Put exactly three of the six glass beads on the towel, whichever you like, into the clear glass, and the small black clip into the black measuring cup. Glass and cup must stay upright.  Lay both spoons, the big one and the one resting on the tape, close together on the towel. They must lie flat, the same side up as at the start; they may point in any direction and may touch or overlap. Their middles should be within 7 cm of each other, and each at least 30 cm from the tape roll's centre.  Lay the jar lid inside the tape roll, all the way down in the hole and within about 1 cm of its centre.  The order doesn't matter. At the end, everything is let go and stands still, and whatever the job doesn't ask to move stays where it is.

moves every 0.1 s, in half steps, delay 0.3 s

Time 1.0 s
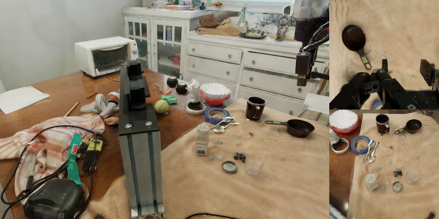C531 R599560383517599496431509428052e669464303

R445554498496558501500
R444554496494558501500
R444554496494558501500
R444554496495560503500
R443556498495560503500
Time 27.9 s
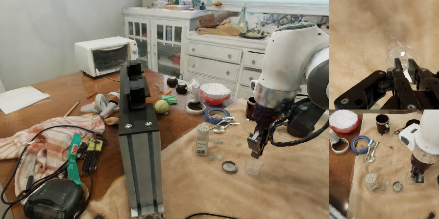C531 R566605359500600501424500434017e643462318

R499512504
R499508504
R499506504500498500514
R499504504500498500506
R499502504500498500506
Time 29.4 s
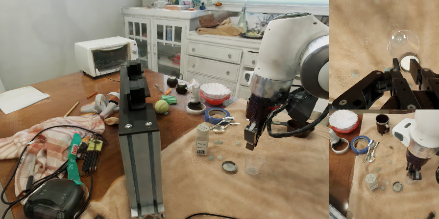C531 R562599365497600502434499425022e644462318

R465510585498444491500
R463508586496444491500
R463508586496444491500
R463506586498444491500
R461506586497444493500
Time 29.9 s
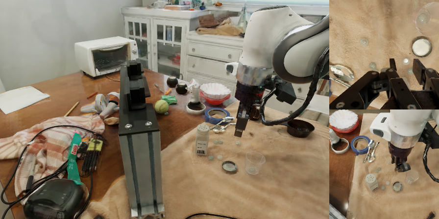C531 R556597378497600502462500408032e638463324

R461506584497444493500
R461506584495444493500
R463508586495444493500
R461510586495444493500
R461522586495444493500
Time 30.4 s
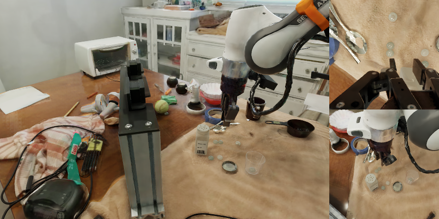C531 R550597392497600502495502400032e629466331

R460530579495448493500
R468530561495460495500
R475540542495472495500
R481542529495478495500
R486542519497482495500
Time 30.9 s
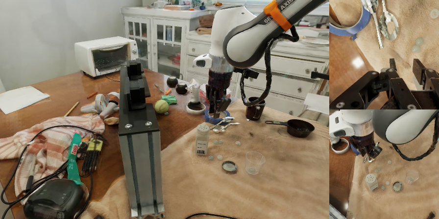C531 R544599407498600502527502404032e621471338

R486538517497486497500
R486532517498488498500
R486528517498490500500
R486524517500490500500
R488524518500492500500
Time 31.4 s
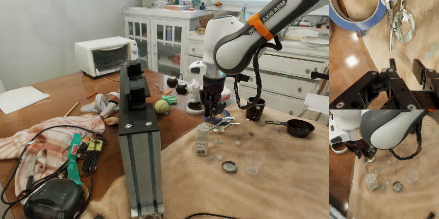C531 R542606411500600500537500407032e616476344

R488524518500492500500
R488522516500492500500
R489516514500492500500
R491512512500494500500
R491508512
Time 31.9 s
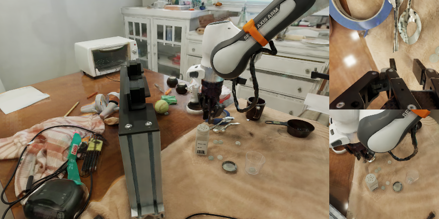C531 R541609412500600500540500408032e614478346

R492506510
R492506510
R494506511
R494506511
R494506511
R494506509
R494506509
R494506507
R494506507
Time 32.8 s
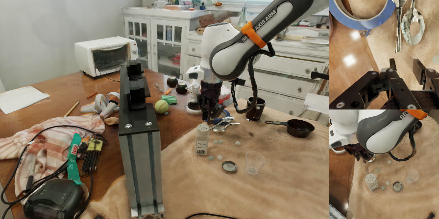C531 R541610413500600500541500409032e613479346

R494506507
R497504505
R497504505
R497502503
R497502503
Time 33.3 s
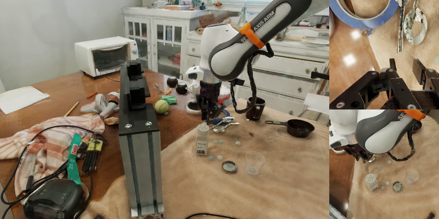C531 R540611413500600500542500409032e613479347

hold
hold
hold
hold
hold
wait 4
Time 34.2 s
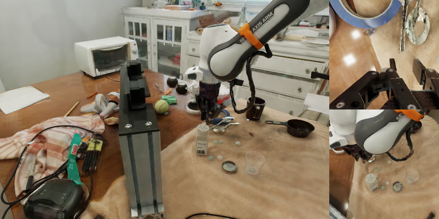C531 R540611414500600500543500410032e613480347

R502504498
R504510499
R504516499
R504520501500498500500
R504522501
R502522502
R502522502502498502500
R502522502
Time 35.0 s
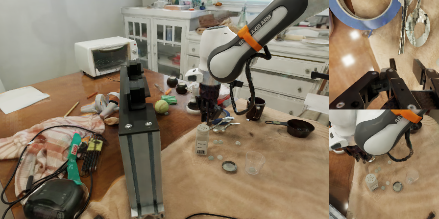C531 R540613414501600499543499410032e612481348

R502518502
R502518500502498502500
R502518500
R502518500500498500500
R502520498500498500500
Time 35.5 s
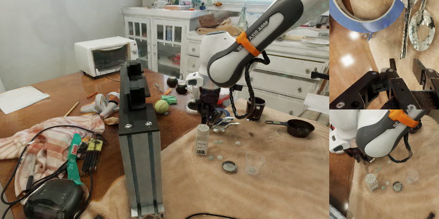C531 R541617414501600499544499410032e611482349

R502520500
R500520502502498502500
R500516502
R500512502
R500508502
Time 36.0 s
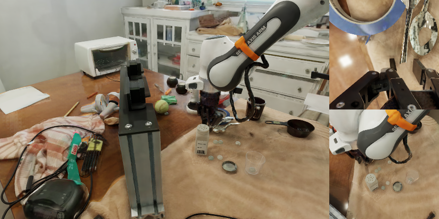C531 R542620414501600499545498411032e610483350

R500506502
R500504502
R498504500
R498506500
R498506500
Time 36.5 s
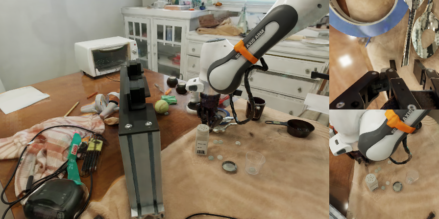C531 R542622414501600499546499411032e609484351

R500508500
R500510500
R500510500
R500512500
R500514500
R500514500
R500514500
R500514500
R500514500
R500514498
R500500500
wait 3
R500500500500500500468
R500500500500500500468
R500500498500500500472
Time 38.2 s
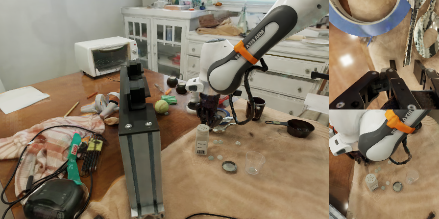C531 R541622415500600500546500411032e609485351

R503502497498500500482
R503502497498500500488
R503502497498500498489
R503502497498500498489
R503502497
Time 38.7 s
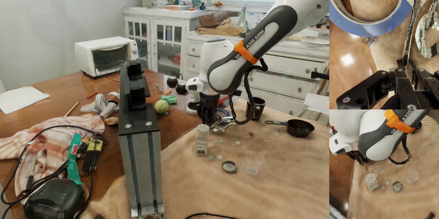C531 R541622415500600500546500411011e609484351

R503502497
R503502497
R503502497
R503472495
R501444494
R499400484498504500490
R499356469498510500490
R493338437498522502490
R497370438496522499490
R497382411496528501490
R499416400496534501490
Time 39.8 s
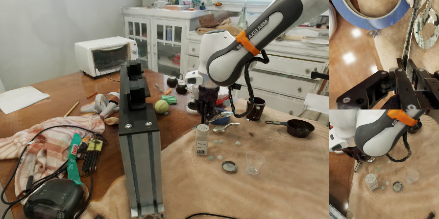C531 R539613415499600500544501410011e612481349

R500434389496540501490
R502444388496540501490
R502454386496540501490
R502460386496542501490
R502466396498540502490
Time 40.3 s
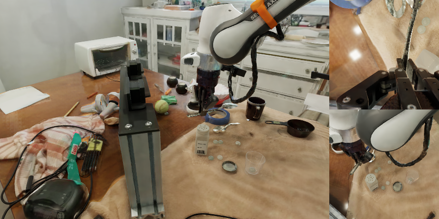C531 R533596403496600500529501404011e618473339

R500474396497542503490
R496478397499542506490
R497482403501540506490
R497488403501540506490
R495492401501542506490
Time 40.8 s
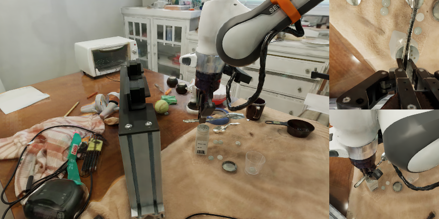C531 R529592385494600499506500400011e621469332

R498494407501540504490
R498504407503540505490
R497512411503540505490
R498520414505540505490
R501534422505536505490
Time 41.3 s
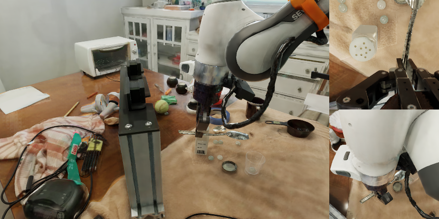C531 R524594368491600500483498401011e622468327

R501550431505532503490
R500562436503530503490
R502550455504524501490
R503556468504518501490
R502556480504514501490
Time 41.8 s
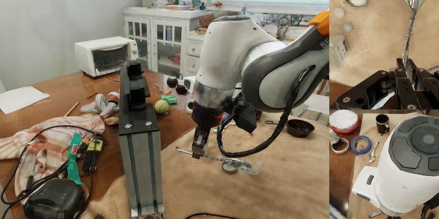C531 R520600353488599503463499407011e620468324

R505556487504512501490
R506552491502510500490
R508540493502508500490
R509530498504506499490
R508520502504506499490
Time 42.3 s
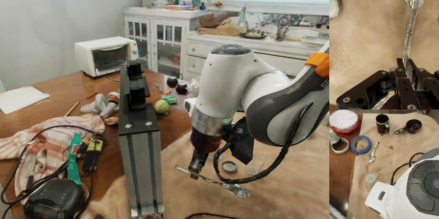C531 R519612347487599504455498411011e613472325

R507514504504504499490
R505512503504504501490
R505508505504504501490
R505508505504504499490
R507510506504504499490
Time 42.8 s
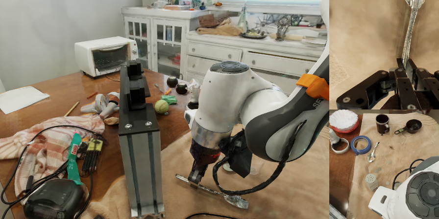C531 R519619345488599504454498411011e608475326

R505508505
R503504505
R503498505
R503498505
R503498505
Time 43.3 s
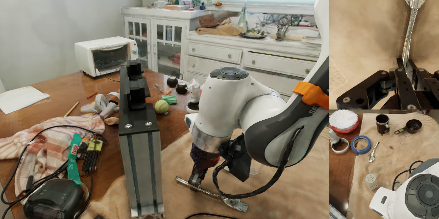C531 R519622346487599504453498412011e607476327

R505498505
R505498505
R505498503
R505498503
R505498503
R505498503
R505498503502502498514
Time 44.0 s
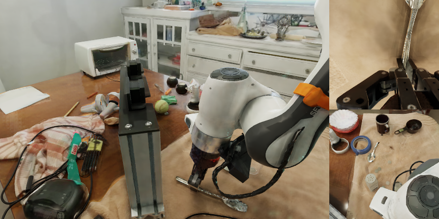C531 R519622346487599505453498412011e606476326

R505498503502502498513
R505496503502500498512
R505496503
R504466501
R504436501
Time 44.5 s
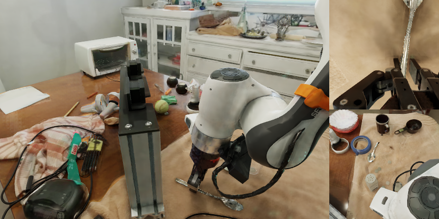C531 R519622346487599506452499412022e607476326

R510390510500496498500
R520350521499492496500
R540342550497476495500
R560348574495464493500
R570388585495458493531
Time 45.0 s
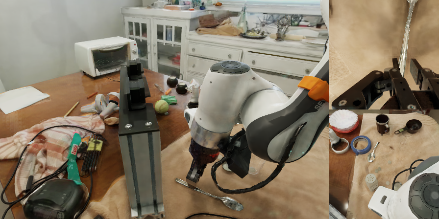C531 R518616347487599507453500412024e610474325

R572428581496456491531
R566458565494458490528
R561478560494458490518
R558484562493458492508
R552486561493460492500
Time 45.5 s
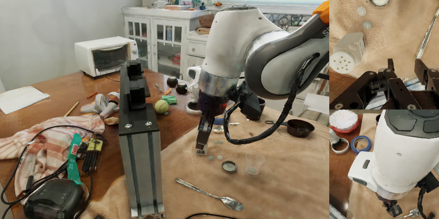C531 R525595363488599505471502404042e625466324

R551484566493460492500
R548482570495460493500
R543484565495462495500
R543486567495460495500
R542488569493460492500
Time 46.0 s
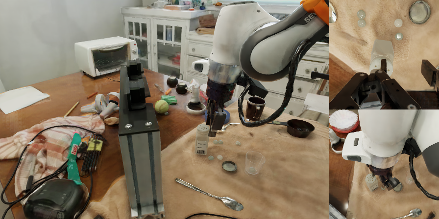C531 R535594378492600503495502400055e628466327

R539490566493460492500
R538494572493460494500
R539500574495460495500
R536502571495462495500
R536516569495462493500
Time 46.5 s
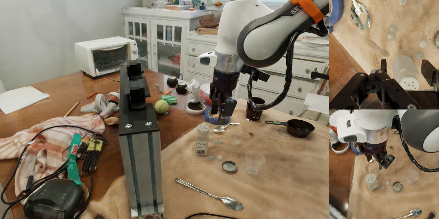C531 R544593392495600502518503402055e628467331

R535528567495462493500
R533538565495462493500
R524532550497470495500
R513536536497478497500
R503536523498484500500
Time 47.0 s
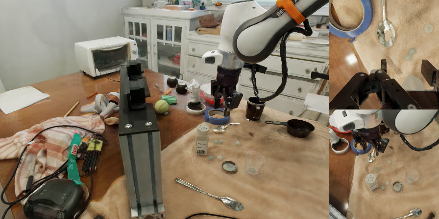C531 R551596406498600501540502408055e626469336

R499536516500488500500
R497534514500490500500
R499528514500492502500
R499520514500492502500
R499516514500492502500
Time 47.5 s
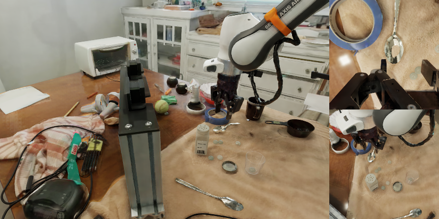C531 R555604411501600500549500413055e623472341

R497512514500494502500
R497512512500494502500
R497512512500494502500
R496508509500494502500
R496504507
